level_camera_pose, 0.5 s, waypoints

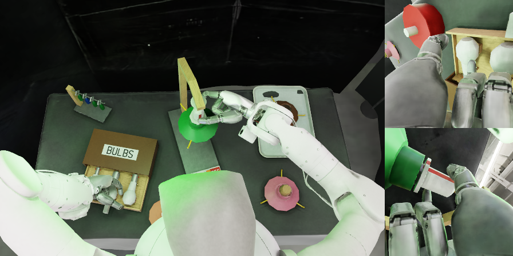R 24 843 412, -93 21 -30, 26 -20 -94, 45, tips -53 -67 200, -49 -123 200, -26 -78 97, -6 -80 91, 13 -86 81. L -245 1084 202, 39 83 -40, -24 51 83, 51, tips -51 67 197, -50 129 198, -25 79 97, -4 81 92, 15 86 82. Camera 1169, 0 92 40, 100 0 0
R506711353407521470526480406045t500500500i500500500m500500500r500500500l500500500 L439771301539583460476551583051t500500500i500500500m500500500r500500500l500500500

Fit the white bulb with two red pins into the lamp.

R506711353407521470526479406048t500499500 L439773310524590463441544568053t500501500
